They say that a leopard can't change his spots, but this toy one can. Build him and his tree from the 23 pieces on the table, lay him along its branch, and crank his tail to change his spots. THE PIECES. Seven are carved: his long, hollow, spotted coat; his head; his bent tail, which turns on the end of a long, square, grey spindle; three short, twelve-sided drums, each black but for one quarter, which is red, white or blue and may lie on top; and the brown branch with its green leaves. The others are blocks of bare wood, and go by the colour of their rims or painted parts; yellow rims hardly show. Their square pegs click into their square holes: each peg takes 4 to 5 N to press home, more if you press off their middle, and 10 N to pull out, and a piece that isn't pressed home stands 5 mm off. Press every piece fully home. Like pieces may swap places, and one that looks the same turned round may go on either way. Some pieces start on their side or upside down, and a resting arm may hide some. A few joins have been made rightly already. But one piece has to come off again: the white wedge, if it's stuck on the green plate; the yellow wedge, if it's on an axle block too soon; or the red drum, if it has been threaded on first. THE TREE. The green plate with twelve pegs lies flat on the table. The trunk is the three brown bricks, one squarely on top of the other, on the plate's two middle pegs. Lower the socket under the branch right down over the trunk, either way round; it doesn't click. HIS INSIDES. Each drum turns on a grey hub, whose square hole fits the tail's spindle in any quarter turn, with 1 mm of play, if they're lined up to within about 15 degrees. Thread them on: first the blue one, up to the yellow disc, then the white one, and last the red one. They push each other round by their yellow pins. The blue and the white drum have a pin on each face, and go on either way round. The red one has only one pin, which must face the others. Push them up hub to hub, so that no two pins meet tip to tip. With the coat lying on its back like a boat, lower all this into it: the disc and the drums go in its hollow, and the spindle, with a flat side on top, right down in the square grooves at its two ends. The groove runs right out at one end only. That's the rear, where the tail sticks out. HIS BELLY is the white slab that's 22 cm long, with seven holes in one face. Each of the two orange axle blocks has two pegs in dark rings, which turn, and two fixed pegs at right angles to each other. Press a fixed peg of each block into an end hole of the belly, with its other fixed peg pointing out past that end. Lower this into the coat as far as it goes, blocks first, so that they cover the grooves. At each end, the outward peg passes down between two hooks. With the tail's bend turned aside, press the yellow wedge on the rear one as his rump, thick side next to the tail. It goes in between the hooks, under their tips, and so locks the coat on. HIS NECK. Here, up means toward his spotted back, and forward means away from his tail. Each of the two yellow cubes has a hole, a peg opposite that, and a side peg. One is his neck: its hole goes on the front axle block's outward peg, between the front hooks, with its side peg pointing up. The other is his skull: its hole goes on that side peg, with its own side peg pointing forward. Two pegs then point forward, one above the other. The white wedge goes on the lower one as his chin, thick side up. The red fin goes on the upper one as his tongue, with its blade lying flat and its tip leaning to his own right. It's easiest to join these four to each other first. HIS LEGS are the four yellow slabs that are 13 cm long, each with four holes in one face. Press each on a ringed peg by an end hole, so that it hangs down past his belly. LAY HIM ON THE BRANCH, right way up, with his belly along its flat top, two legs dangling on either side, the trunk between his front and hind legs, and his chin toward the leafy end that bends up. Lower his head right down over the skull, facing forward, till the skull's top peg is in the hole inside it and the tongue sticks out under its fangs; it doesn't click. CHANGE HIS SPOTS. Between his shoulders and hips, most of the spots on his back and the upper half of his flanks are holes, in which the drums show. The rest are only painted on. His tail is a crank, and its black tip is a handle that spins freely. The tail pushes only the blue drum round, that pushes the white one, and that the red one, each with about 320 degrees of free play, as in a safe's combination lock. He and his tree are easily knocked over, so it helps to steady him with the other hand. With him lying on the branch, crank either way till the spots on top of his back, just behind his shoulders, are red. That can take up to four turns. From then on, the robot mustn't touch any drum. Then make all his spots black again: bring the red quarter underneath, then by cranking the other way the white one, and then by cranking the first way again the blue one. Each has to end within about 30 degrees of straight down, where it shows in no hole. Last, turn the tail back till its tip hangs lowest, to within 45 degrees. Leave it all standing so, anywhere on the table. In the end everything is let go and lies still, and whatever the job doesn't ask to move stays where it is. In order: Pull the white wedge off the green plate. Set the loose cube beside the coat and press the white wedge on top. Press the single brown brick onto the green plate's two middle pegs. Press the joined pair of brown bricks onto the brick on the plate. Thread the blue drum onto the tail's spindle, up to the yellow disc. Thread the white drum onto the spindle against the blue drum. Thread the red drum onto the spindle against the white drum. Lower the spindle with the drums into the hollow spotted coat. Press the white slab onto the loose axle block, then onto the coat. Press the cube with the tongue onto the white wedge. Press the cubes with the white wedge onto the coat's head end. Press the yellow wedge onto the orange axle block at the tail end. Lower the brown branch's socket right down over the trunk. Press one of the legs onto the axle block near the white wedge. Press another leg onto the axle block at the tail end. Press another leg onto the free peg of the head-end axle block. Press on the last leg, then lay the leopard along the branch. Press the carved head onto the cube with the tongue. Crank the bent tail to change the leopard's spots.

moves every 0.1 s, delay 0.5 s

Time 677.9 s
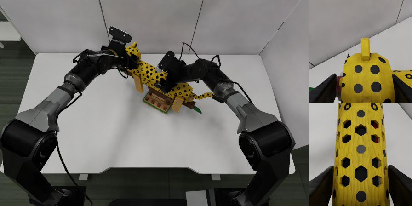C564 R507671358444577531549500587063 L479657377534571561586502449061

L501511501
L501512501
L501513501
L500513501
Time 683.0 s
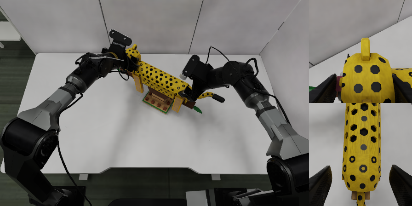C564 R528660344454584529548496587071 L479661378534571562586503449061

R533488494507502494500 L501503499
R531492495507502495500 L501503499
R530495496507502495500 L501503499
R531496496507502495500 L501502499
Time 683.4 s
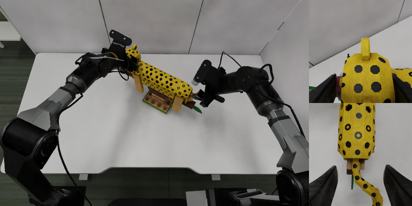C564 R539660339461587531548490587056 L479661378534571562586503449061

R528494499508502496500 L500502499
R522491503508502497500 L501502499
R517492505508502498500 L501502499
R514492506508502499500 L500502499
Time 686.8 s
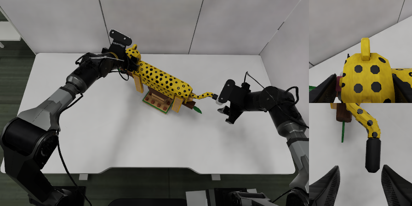C564 R563668329474590534546480587051 L479661378534571562586503449061

R502488507505502500500
R502488507505502500500
R499492510505502500500 L500501500
R497496513505502500500 L500500500
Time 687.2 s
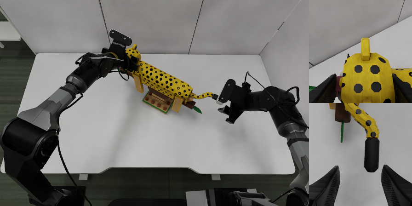C564 R564668330474590535547480586051 L479661378534571562586503449061

R496499516505503499500
R496502516504503499500
R497502514504503499500
R498501512504503499500
R498501511503502500500
R498501511503502500500
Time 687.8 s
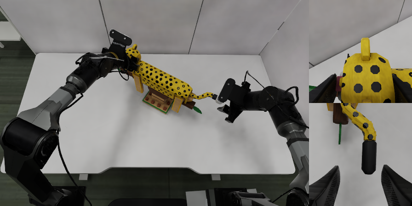C564 R563668331474589536547479586051 L479661378534571562586503449061

R500500510503502500500
R499499510503502500500
R499500510503502499500
R499499509503502499500
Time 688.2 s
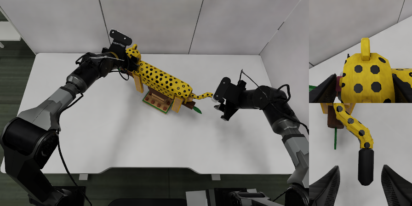C564 R561670333475589538548477585051 L479661378534571562586503449061

R501497508503502500500
R502496507503502500500
R502496506503502500500
R501496506503502500500
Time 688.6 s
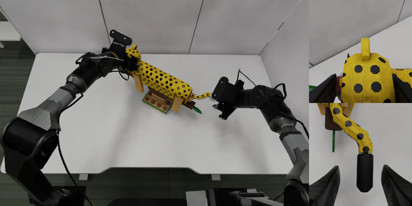C564 R560672335476589538548478585051 L479661378534571562586503449061

R501495506503502500500
R502495506503502500500
R502495506503501500500
R502495506503501500500
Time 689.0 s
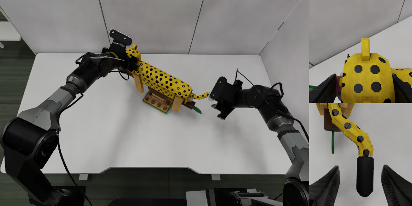C564 R560673335476590538548477584051 L479661378534571561586503449061

R502495506503501500500
R501495506503501500500
R501495506503501500500
R501495506503501500500
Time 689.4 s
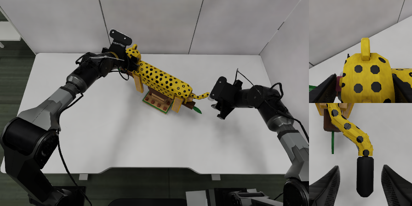C564 R560673335476590538549477584051 L479661378534571561586503449061

R502495506503501500500
R502495506503501500500
R501496505
R501496505
R501496505
R501496504
R501496504
R501496504
R501496504
R500496504
R500496504
R500497503
R500497502
R500497502
R501497502
R501497502
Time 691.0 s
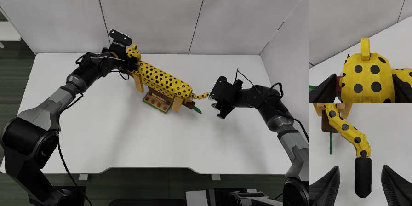C564 R560672336477589539549476584051 L479661378534571561586503449061

R500497502
R500497502
R500497502501500500495
R500497502501500500495
R500497502501500500490
R500497502501500500490
R500497502501500500490
R500497502501500500490
R500498502501500500490
R500498501501500500490
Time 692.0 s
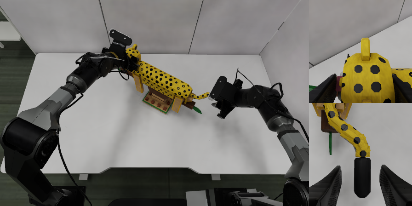C564 R560672336477589539549476584044 L479661378534571561586503449061

R500499501501500500490
R500499501501500500490
R500499501500500500490
R500499500500500500495
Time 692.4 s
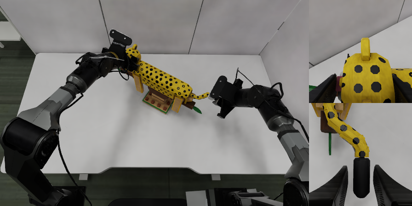C564 R560672337477589540549476584029 L479661378534571561586503449061

R500499500500500500495
R500499500500500500495
R500499500500500500505
hold
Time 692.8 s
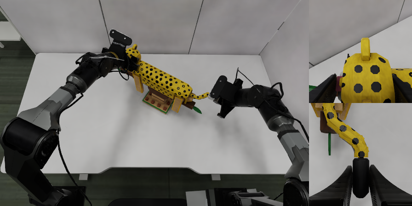C564 R560672337477589540549476583019 L479661378534571561586503449061

hold
R500497500
R499494499
R499494499
R499493497
R499491496
R498490495
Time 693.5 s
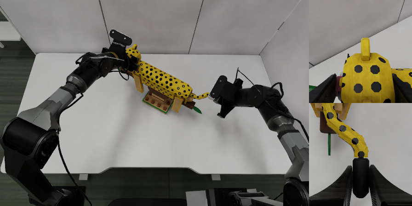C564 R560672337477589540549475583019 L479661378534571561586503449061

R498490496
R498490495
R498490494
R497490493
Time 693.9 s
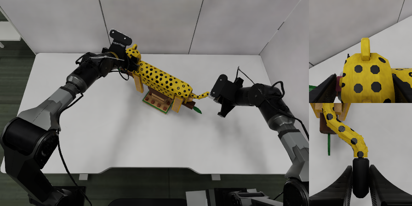C564 R560671337477589540549475584019 L479661378534571561586503449061

R497491493
R497492492
R496492492
R496492491
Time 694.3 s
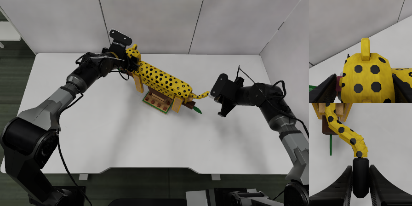C564 R560668336477589540549476583019 L479661378534571561586503449061

R497493491
R496494491
R495495490
R495496489
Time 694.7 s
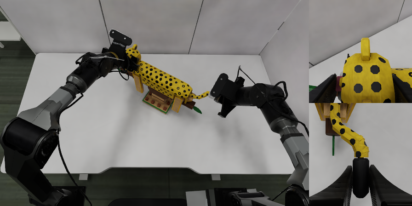C564 R559666335477589540549475583019 L479661378534571561586503449061

R495497490
R495499489
R495499489
R495500488
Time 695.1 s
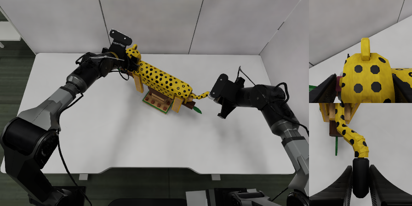C564 R558665334477589540549475583019 L479661378534571561586503449061

R495500489
R495502488
R495502488
R494503487
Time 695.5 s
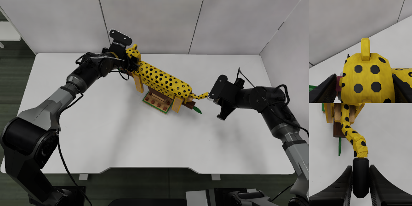C564 R557663332477589541549474583019 L479661378534571561586503449061

R496503489
R496504490
R496506490
R496506490
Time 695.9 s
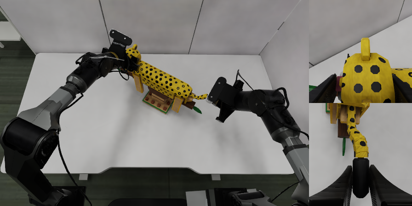C564 R555663329477588541549474583019 L479661378534571561586503449061

R496505492
R497506492
R497507492
R497508492
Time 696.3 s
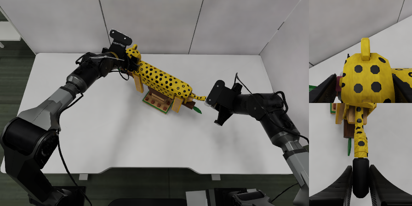C564 R554663327477589540550475583019 L479661378534571561586503449061

R498507493
R498508494
R498508494
R498509494
